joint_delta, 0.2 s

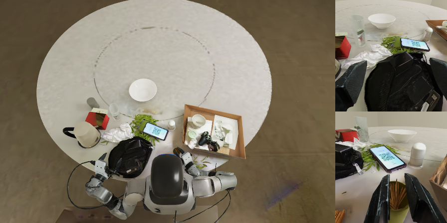R joints -21 -52 82 -9 27 -37 -37, 233 -50 75, 81 57 -9, 58 -82 1, 18. L joints 16 20 76 -37 -20 47 -84, 164 289 176, 90 -35 -24, -35 -93 4, 82. Camera -89 9 1140, 48 -1 -88, -1 -100 0

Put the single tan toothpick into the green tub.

R500503500500500501499501 L500500500500500500500501
